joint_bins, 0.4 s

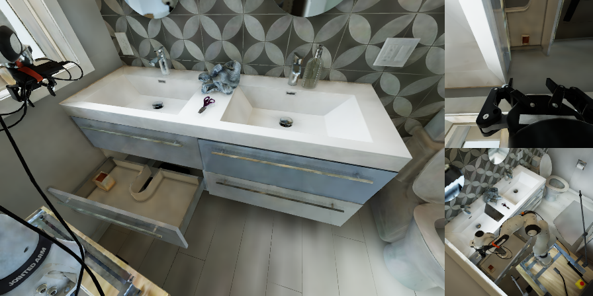R joints -2 19 54 -119 -3 142 -43, 374 507 90, -3 28 -96, -99 -10 0, 88. Camera 122 -491 451, 61 35 -71, 45 -89 -5

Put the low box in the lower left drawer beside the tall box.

136 138 127 175 134 98 121 251
